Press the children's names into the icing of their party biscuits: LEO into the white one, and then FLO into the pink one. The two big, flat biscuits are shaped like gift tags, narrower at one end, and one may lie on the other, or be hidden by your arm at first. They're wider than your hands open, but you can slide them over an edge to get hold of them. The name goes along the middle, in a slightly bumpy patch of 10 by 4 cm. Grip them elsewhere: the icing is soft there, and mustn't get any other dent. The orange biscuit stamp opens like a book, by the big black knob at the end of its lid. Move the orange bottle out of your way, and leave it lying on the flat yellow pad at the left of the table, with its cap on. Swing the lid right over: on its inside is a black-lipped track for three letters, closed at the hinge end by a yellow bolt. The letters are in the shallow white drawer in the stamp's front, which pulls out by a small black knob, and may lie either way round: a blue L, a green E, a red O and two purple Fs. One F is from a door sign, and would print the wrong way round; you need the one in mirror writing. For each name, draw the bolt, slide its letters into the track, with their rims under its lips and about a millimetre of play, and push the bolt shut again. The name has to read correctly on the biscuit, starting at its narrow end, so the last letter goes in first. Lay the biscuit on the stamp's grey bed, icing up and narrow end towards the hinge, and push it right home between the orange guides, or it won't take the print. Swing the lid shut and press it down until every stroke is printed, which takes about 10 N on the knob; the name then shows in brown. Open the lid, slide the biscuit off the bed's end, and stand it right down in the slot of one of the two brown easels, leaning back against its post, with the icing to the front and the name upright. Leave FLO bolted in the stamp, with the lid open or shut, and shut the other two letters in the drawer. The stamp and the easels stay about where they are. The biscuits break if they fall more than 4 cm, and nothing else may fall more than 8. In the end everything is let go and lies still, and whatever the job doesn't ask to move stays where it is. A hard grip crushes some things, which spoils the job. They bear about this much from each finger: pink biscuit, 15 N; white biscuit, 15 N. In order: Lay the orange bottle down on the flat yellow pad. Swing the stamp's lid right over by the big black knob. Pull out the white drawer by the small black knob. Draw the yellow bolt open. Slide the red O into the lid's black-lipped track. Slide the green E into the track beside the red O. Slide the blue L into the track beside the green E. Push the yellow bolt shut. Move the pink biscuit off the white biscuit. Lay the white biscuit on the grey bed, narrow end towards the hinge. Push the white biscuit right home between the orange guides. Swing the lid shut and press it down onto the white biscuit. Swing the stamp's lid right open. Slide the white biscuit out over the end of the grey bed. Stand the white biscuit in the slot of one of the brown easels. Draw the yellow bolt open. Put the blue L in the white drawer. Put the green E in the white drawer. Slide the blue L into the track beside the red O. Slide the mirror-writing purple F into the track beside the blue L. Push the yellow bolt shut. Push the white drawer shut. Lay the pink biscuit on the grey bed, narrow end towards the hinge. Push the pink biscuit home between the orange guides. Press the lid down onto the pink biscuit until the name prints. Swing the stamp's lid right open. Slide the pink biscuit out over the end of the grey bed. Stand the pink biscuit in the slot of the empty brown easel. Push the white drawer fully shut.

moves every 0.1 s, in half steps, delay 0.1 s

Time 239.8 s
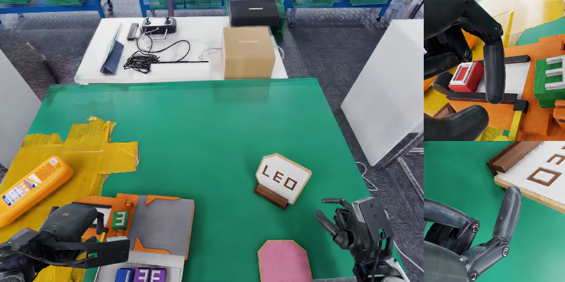C553 R569644306421530554561527574036e608614206 L432649291508600500462503408020e390620213

L497492505502498500530e522510495
L497498503500500500516e521510493
L498500500500500500505
L497500503
hold
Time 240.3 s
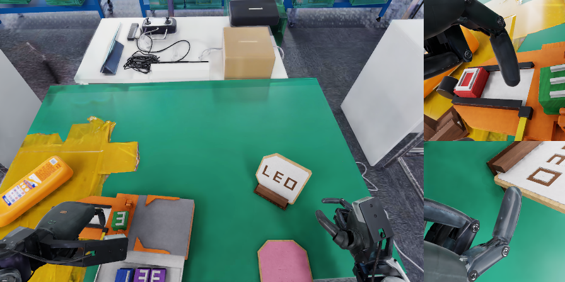C553 R569644306421530554561527574036e608614206 L432648292508600500462503407046e392621213

hold
hold
hold
hold
L502504502506518507500
